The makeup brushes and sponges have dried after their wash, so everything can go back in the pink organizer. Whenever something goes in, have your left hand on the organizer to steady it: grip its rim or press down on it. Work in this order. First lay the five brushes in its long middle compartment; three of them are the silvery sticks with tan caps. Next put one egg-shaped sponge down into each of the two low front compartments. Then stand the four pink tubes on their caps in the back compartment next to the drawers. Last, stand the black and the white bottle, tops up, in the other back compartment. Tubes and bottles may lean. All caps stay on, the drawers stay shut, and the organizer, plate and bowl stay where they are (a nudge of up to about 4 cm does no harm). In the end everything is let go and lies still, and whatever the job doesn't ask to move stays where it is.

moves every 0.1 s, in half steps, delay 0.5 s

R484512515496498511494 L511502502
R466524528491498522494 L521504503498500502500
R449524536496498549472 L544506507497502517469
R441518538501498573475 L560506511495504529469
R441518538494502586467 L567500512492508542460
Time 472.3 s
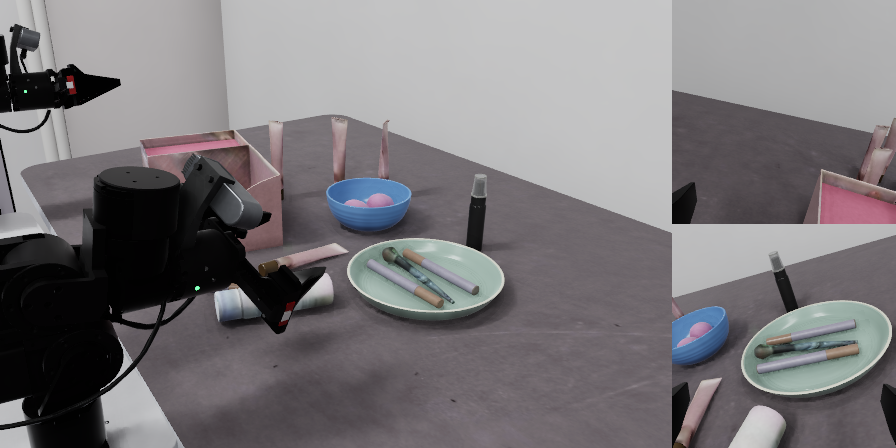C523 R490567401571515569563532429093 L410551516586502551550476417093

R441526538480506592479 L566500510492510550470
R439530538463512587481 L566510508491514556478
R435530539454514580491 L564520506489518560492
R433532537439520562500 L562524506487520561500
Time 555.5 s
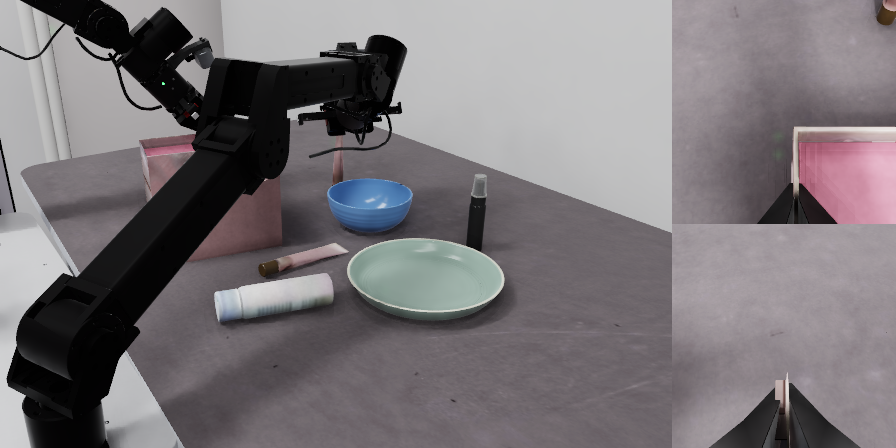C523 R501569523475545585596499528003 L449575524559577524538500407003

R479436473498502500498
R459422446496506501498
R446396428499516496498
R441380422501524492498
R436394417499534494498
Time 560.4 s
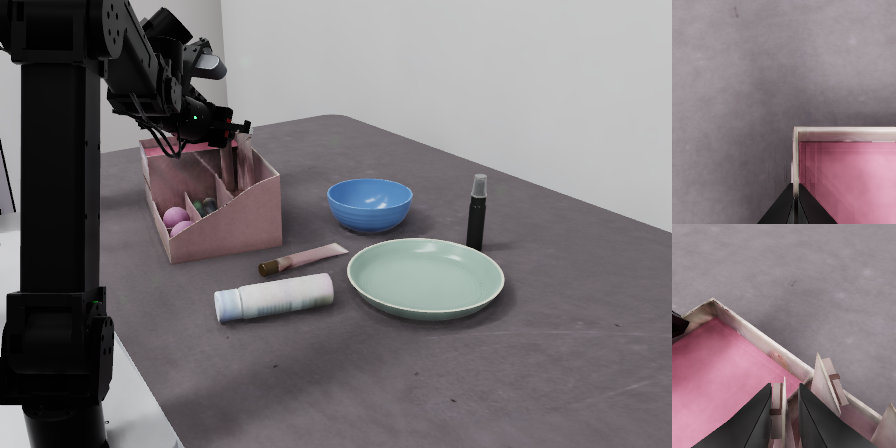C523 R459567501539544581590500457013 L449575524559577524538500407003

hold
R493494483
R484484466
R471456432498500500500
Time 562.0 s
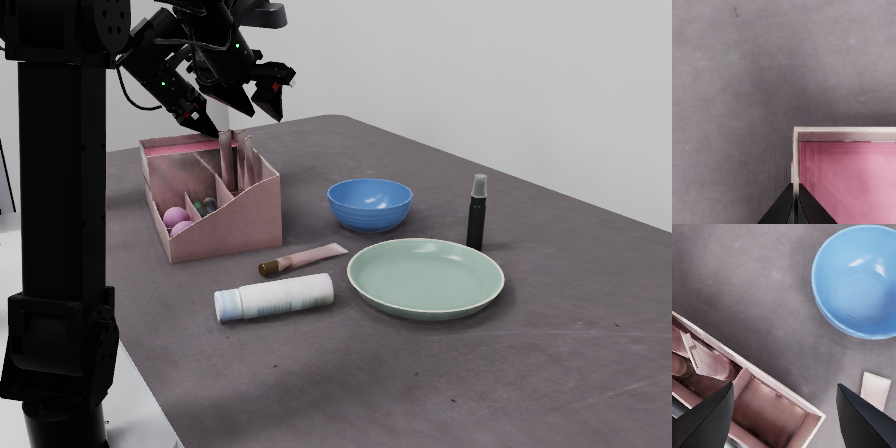C523 R476553475534580548582499443050 L449575524559577524538500407003

R504560487492506511500
R490524504
R493502507
R496492501
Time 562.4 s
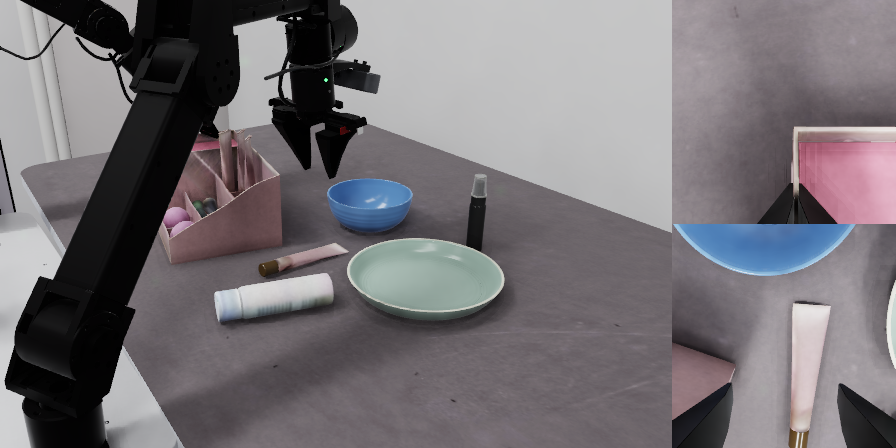C523 R495571465507600507568500427051 L449575524559577524538500407003

R496492499
R496494499
R496494499
R496496499
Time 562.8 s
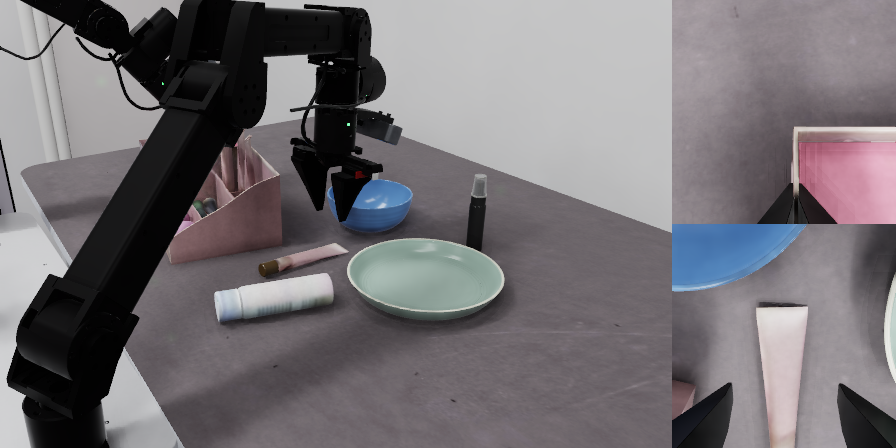C523 R499585461496600496562499422051 L449575524559577524538500407003

R496496499
R498496498
hold
hold
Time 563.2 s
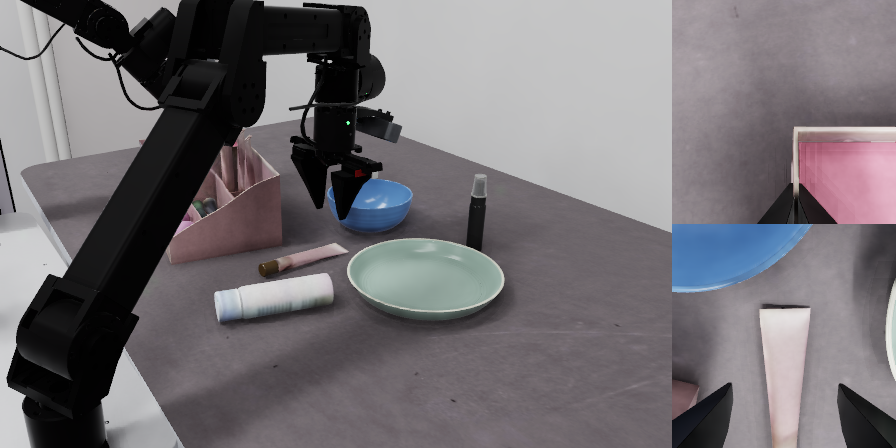C523 R499585461496600497562500422051 L449575524559577524538500407003

hold
hold
R498524498500500500489
R495546497500500500489
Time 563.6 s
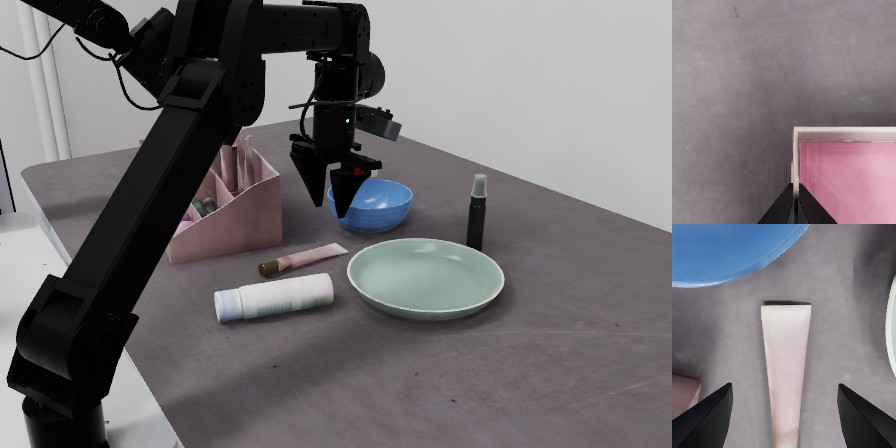C523 R499584461496600497562500422051 L449575524559577524538500407003

R498564502502500500493
R501568506
R503554508
R503540508
R503518508504500497460
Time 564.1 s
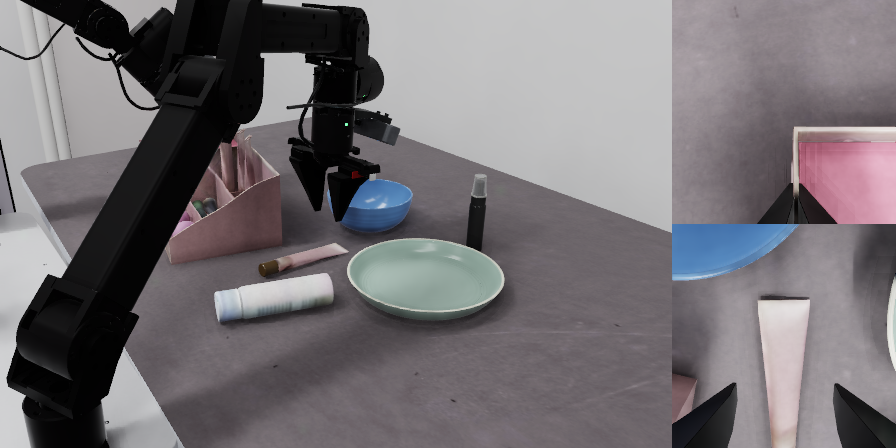C523 R498586460495600496562500422044 L449575524559577524538500407003

R503504506502500500460
R503500504500500500472
R503500504500500500473
R502502500500500500473
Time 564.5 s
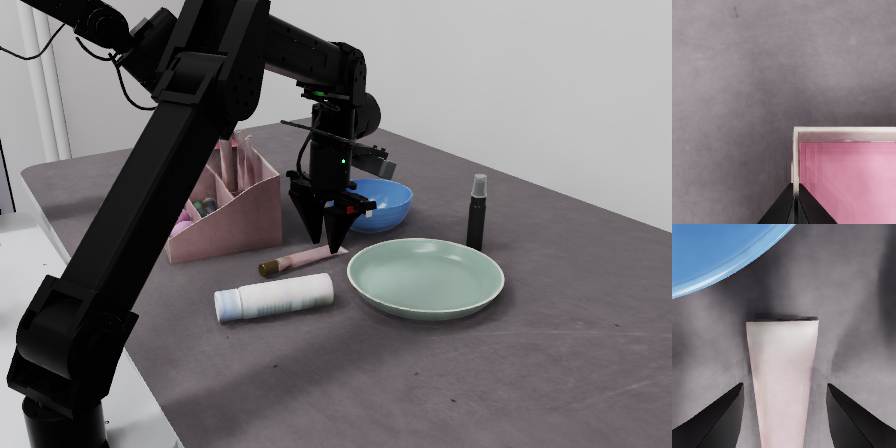C523 R497598459495600496562500422040 L449575524559577524538500407003

R502504500
R502504500
hold
hold
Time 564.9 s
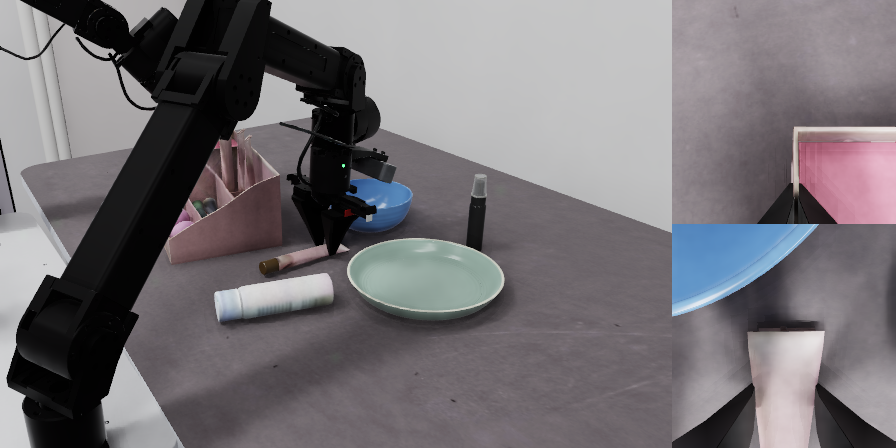C523 R497599460495600497562501422028 L449575524559577524538500407003

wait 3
R500478500
R500458500
R489412496503496495490
R480374491507494491490
R462360490527478467490
R447372486544466448490
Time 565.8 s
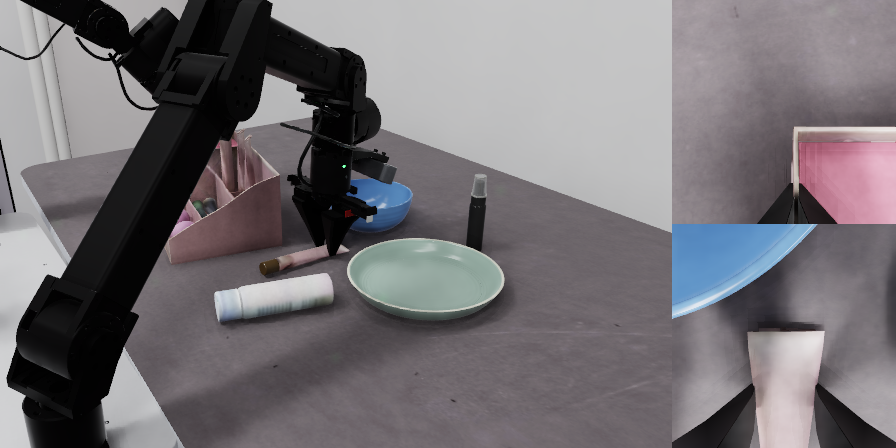C523 R497599460495600497562500422028 L449575524559577524538500407003

R446390503559462438490
R454400517565464435490
R454404532569470434490
R450402542573474436490
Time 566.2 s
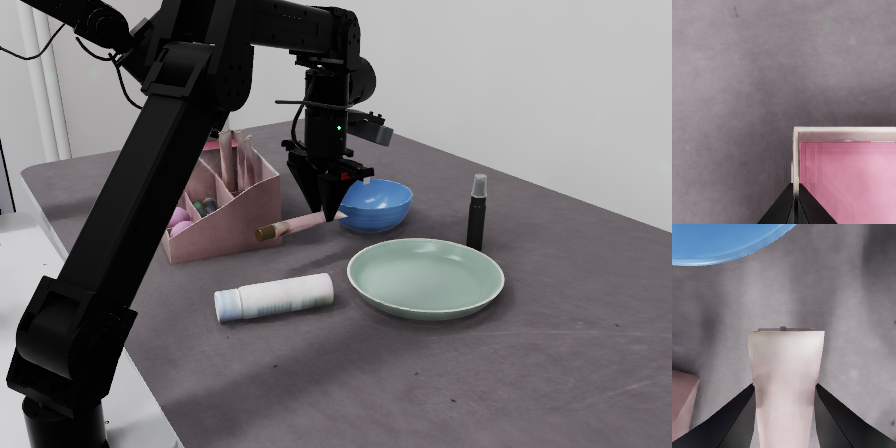C523 R495582459500600501565501424028 L449575524559577524538500407003

R443402562580480441490
R441402572584486444490
R442416596592494453490
R445428612595500461490
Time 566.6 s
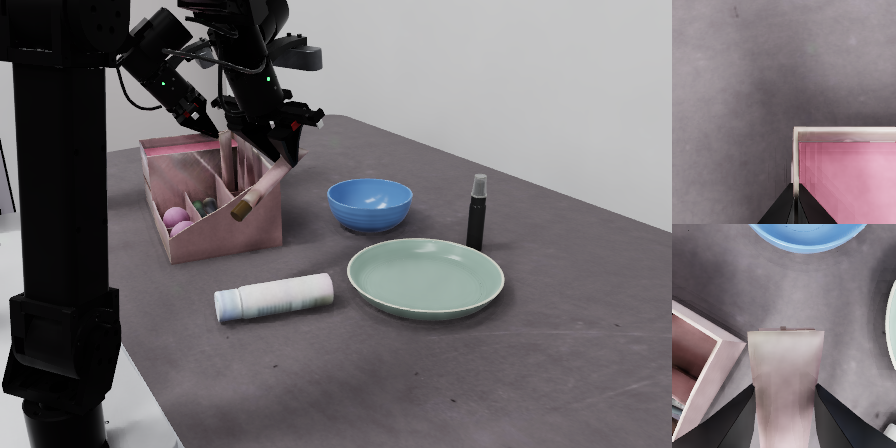C523 R483563457530588537581497441028 L449575524559577524538500407003

R455460611579502473490
R463482599560504484490
R483504555537504492490
R493514517522502497490
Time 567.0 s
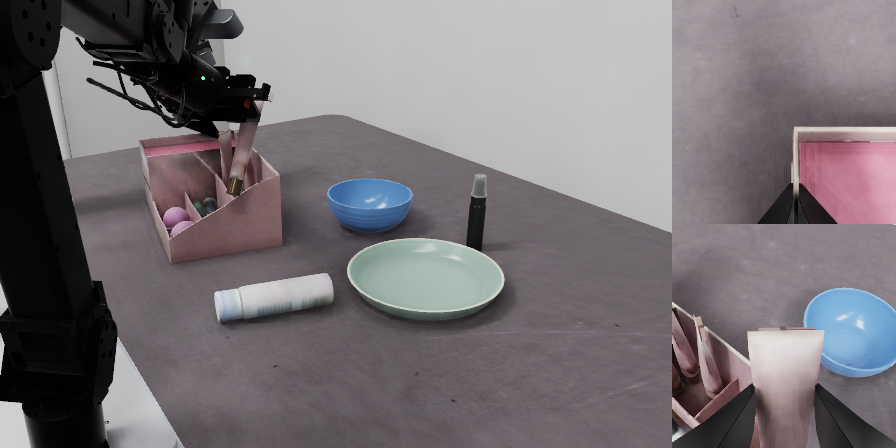C523 R470550468547546575587491451028 L449575524559577524538500407003

R502502500514502500490
R502494498508502501490
R500488498506500501490
R499488496
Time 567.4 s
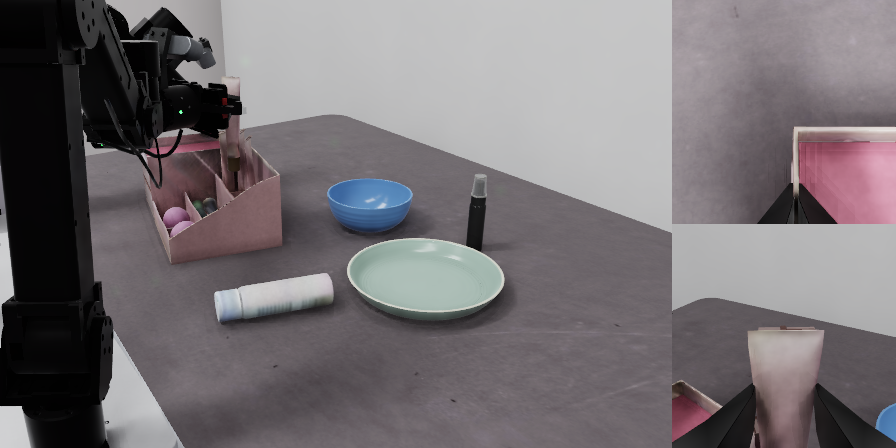C523 R462549487551509585586496449028 L449575524559577524538500407003

R500488498
R500490498
R500490498
R500494498
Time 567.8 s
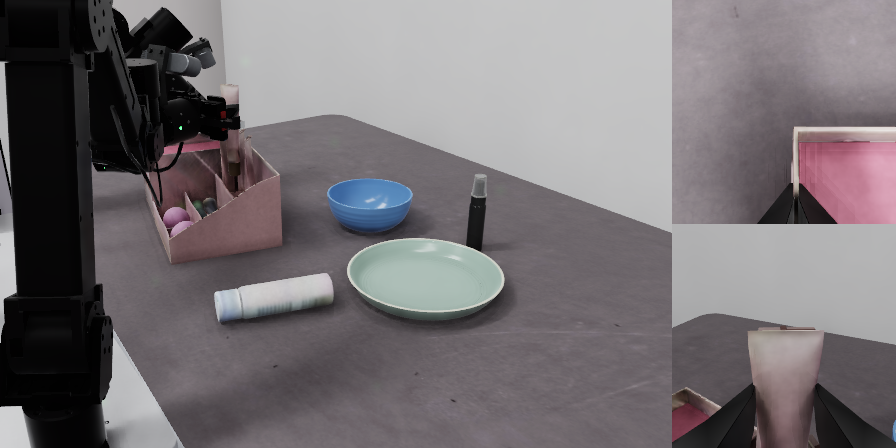C523 R461553489552501585585499448028 L449575524559577524538500407003

hold
hold
hold
R499520496
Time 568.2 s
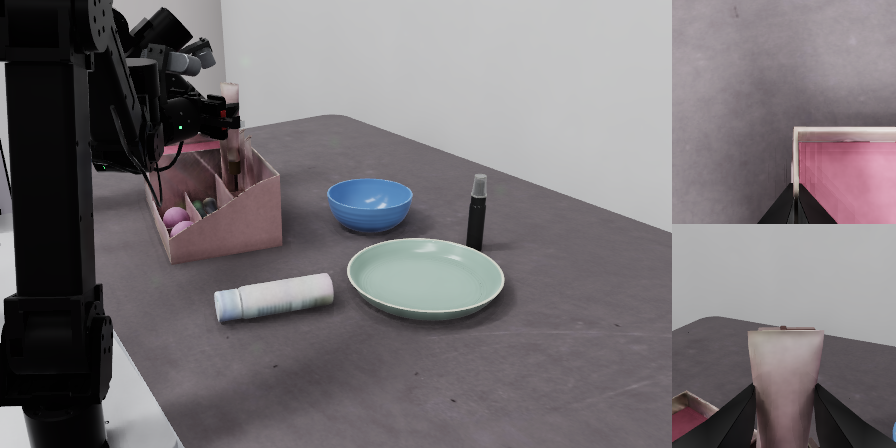C523 R461552489552500585585500448028 L449575524559577524538500407003

R501538494
R501564492
R502578489
R503572491
R501556496
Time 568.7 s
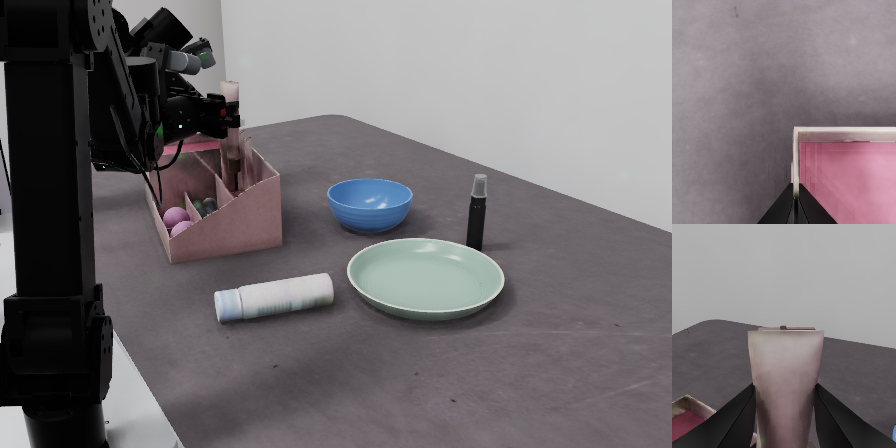C523 R462552489552499585585501448028 L449575524559577524538500407003

R500538498
R498530500
R498516500502500500514
R498506500500500500511
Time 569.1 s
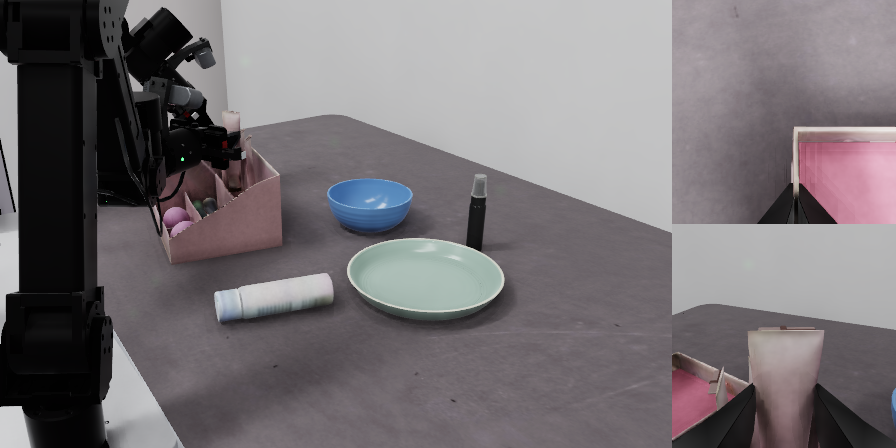C523 R462564487552501585585500448028 L449575524559577524538500407003

R500500500500500500508
hold
R498504500
hold
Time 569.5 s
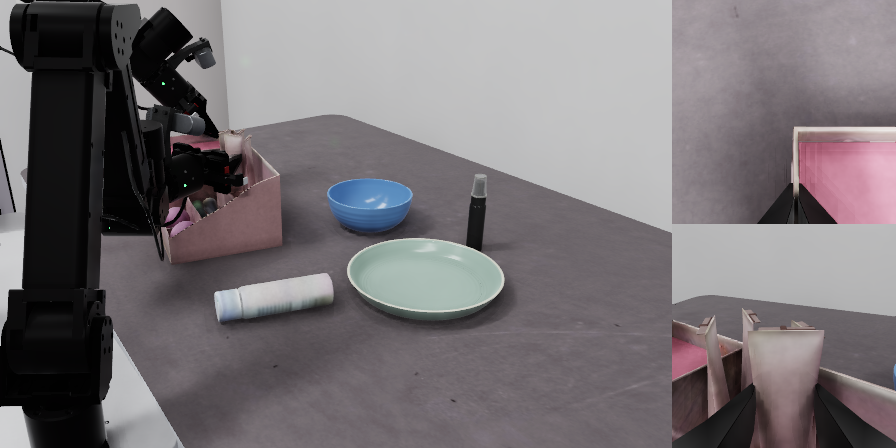C523 R462571486552499585585501448029 L449575524559577524538500407003

hold
hold
hold
hold
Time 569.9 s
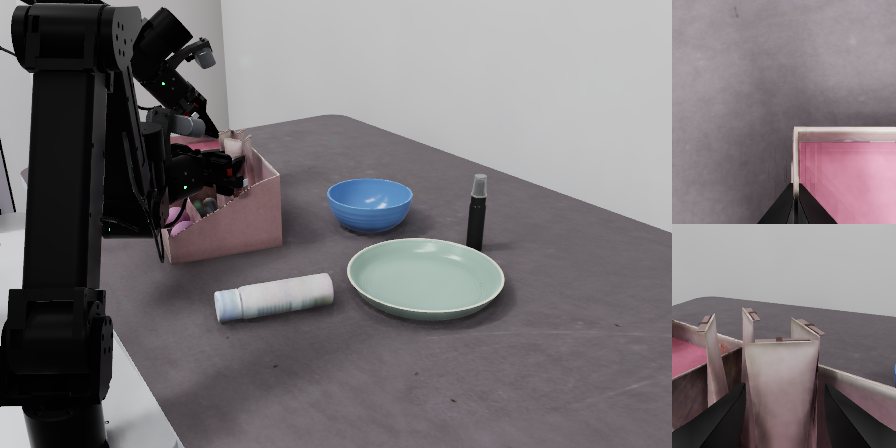C523 R462571486552499585585501448038 L449575524559577524538500407003

R489498482
R478492463
R481482430500500500500
R493476406500502500500
R546480397490508502500
R592488402483514505500
R627500419471520511506
R633510434462520516506
R634514452459518523505
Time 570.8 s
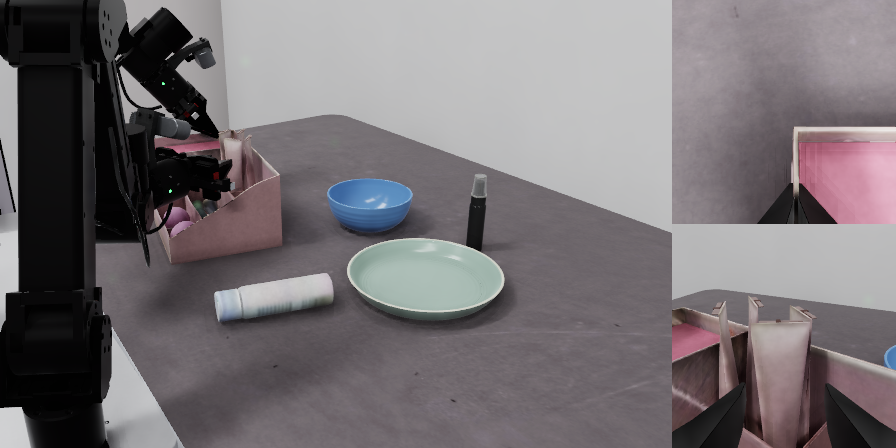C523 R458570477551501586586500449038 L449575524559577524538500407003

R638516464460520529500
R640514478463522534500
R641512485466524538500
R641510498470526541500
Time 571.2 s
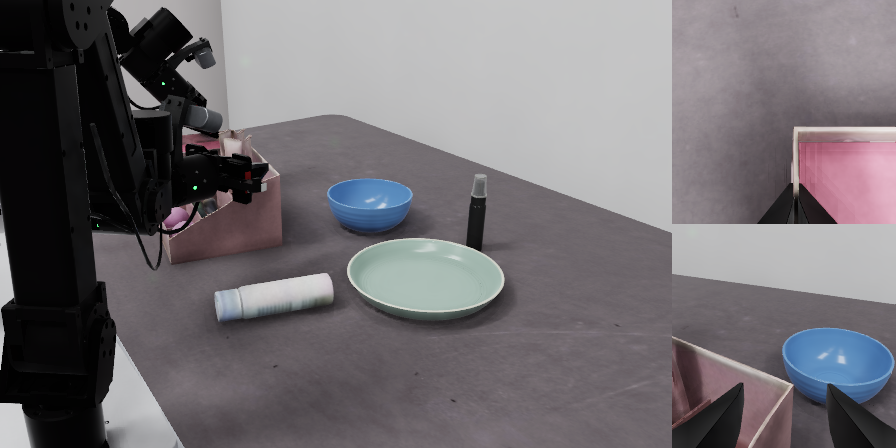C523 R477566459561512578579497439042 L449575524559577524538500407003

R639512508474528543500
R632516517483522533500
R627522522488516526500
R589530522494508515500
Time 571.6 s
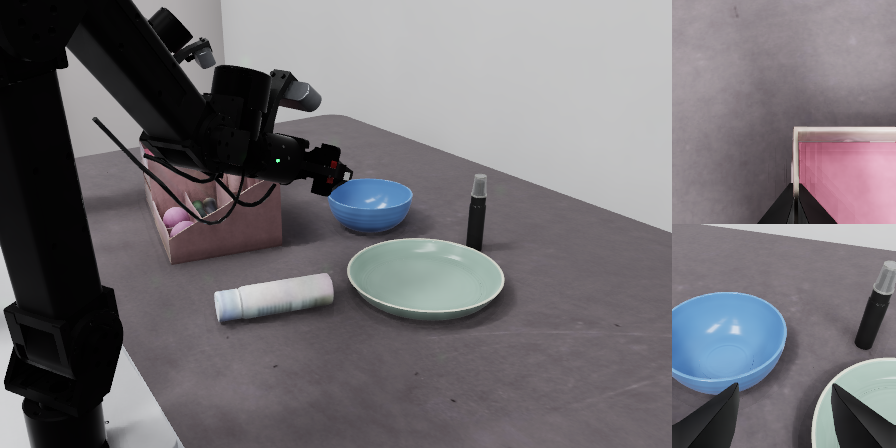C523 R506566453567540562569495428045 L449575524559577524538500407003

R552534522497502507500
R519522517
R509506509
R509494503
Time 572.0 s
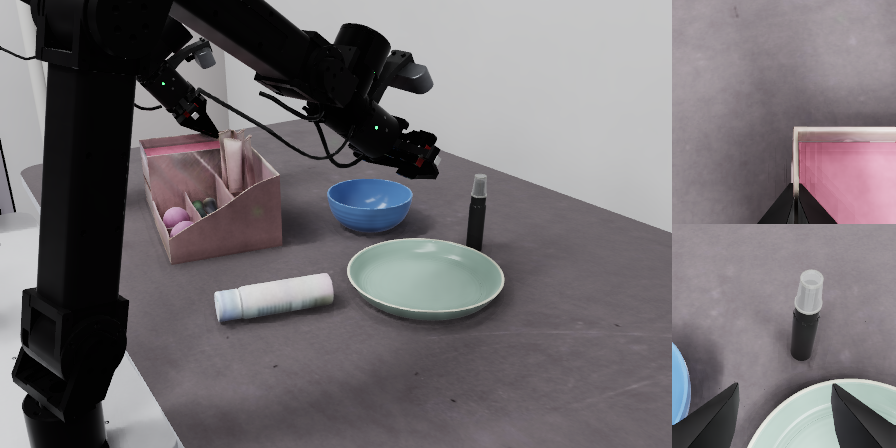C523 R534567456565562544557499418045 L449575524559577524538500407003

R507494503
R507494503
R507494503
R504496501
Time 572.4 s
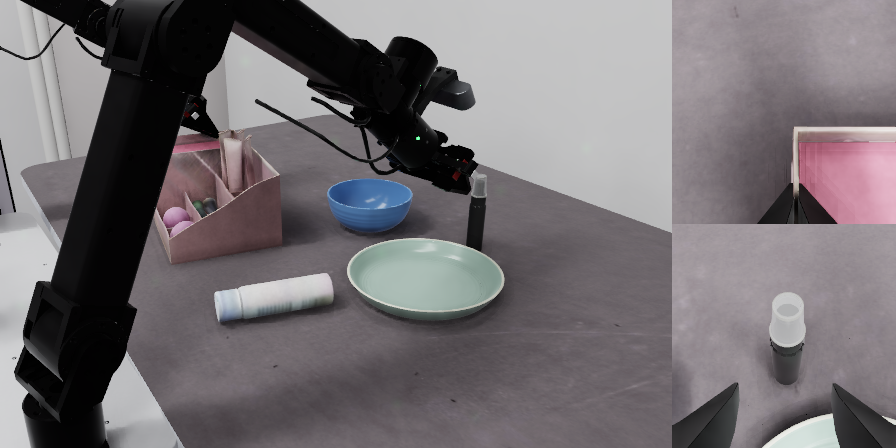C523 R543573459562567541555500416045 L449575524559577524538500407003

hold
hold
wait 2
R516516510
R529530520
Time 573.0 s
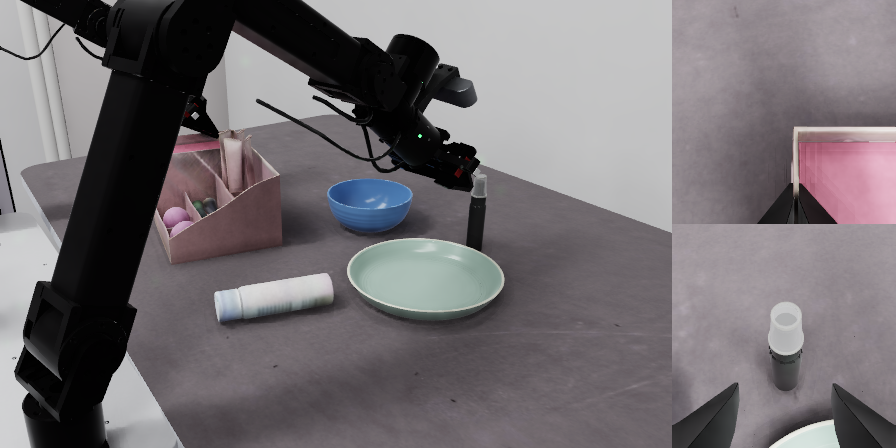C523 R543572459562566541555500416045 L449575524559577524538500407003

R539542526
R543542530
R536532525
R525524516
R512508510502500500467
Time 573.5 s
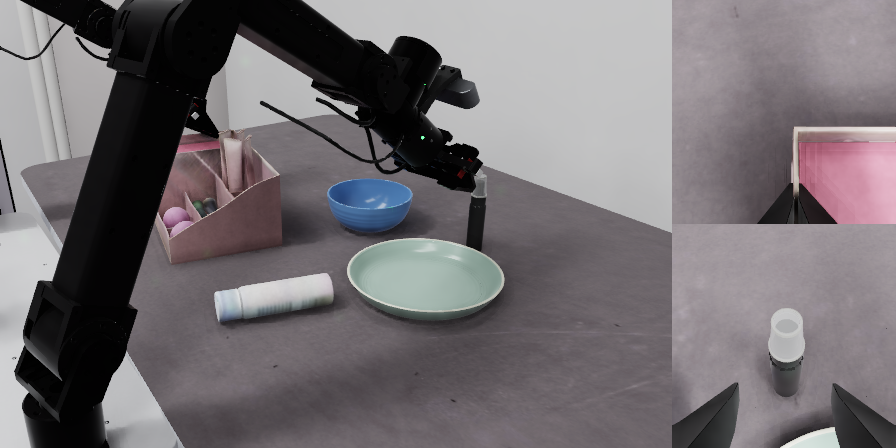C523 R545574461562566541555500416045 L449575524559577524538500407003

R503498504502500500467
R500496502500500500479
R500496502500500500490
R500496500500500500490
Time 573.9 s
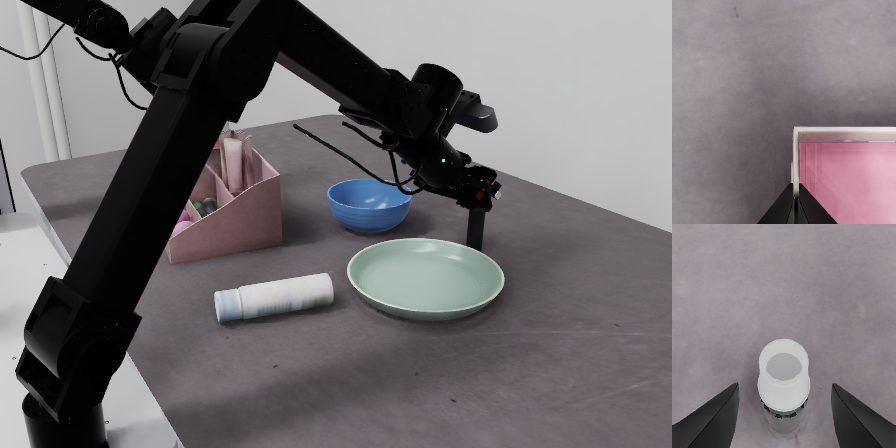C523 R552583465562567541555500416045 L449575524559577524538500407003

R500498500500500500490
hold
R498480500
R498462498
